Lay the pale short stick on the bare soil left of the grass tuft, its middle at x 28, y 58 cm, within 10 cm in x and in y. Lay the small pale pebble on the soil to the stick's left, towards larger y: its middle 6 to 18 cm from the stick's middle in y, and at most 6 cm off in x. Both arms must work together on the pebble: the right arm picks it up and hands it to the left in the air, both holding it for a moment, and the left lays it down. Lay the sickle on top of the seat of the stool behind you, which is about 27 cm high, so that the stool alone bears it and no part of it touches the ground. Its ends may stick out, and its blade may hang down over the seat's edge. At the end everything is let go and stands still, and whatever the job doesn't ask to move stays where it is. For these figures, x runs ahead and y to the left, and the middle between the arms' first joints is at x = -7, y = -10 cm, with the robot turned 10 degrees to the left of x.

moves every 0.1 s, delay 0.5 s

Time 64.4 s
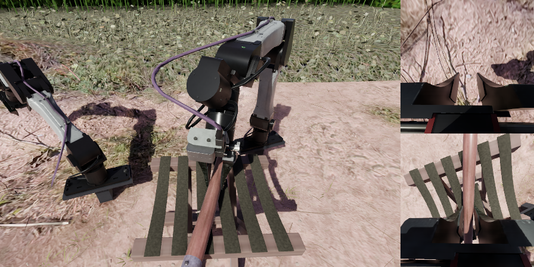C536 R506587320486578438404504526026 L285624467441567545561500579045

R501493500498499501514
R501493499499500500500
R501492499
R503495502500500499493
R505499504501500498494
R506500505
R507500505501499497500
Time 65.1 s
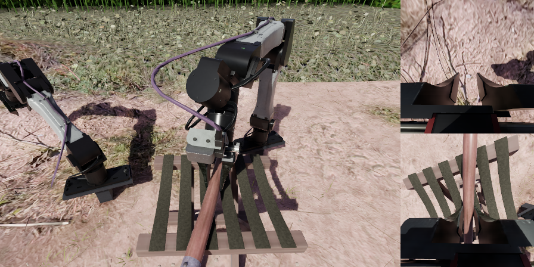C536 R505587319486577438404503526038 L285624467441567545561500579045

R507500505501499497500
R507500505501499497540
R507500505501499497540
R507499505501499497538
R507498505501499497515
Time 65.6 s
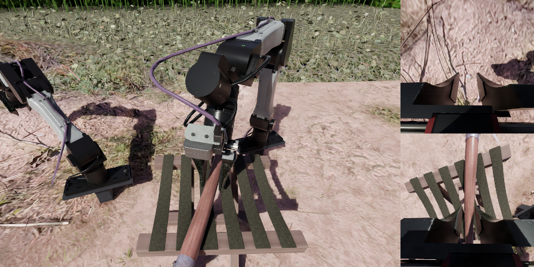C536 R504585319484576437404502527032 L285624467441567545561500579045

R506489505499499499509
R506479505497499501500
R507463507493499504500
R508448509489500506500
R511436516487500507500
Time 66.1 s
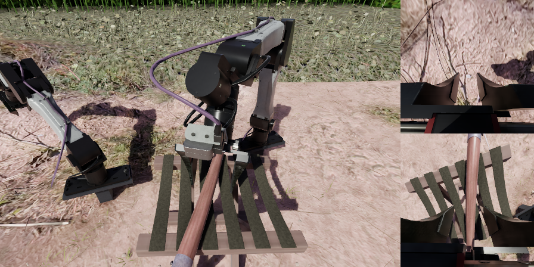C536 R504585319484576437404502527085 L285624467441567545561500579045

R513428520485500509500
R515435524486500508500
R516449526489500506500
R512470520494500503500
R509486514
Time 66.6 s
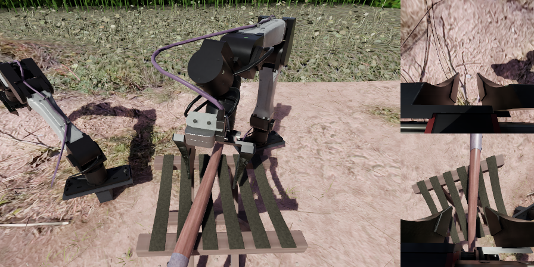C536 R504576318481570431404500526086 L284624467441567545561500579045

R506497510
R505500509
R505500509
R505500509
R505500509
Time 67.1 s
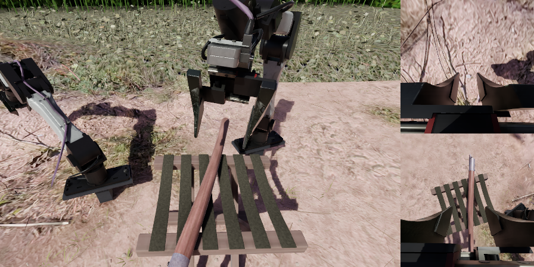C536 R507557323475557422404494527086 L284624467441567545561500579045

R505500509
R506500509
R506500509
R506500509
R505500509
R506500509
R505500508
R505501507
R505502507
R505502506
R504502507
R504502507
R504502507
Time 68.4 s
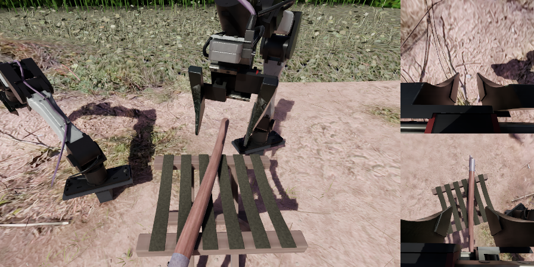C536 R508557324475557422404494527086 L284624467441567545561500579045

R504502507
R504501507
R504502507
R505502506
R505501506
R504501506
R504501507
R504501507
R504501507
R504501507
R504501506
R504501505
R503503504
R501504503
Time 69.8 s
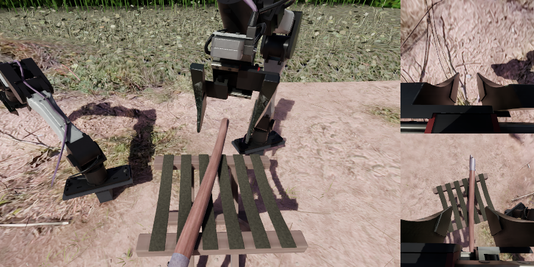C536 R509556325475557421404494527086 L284624467441567545561500579045

done
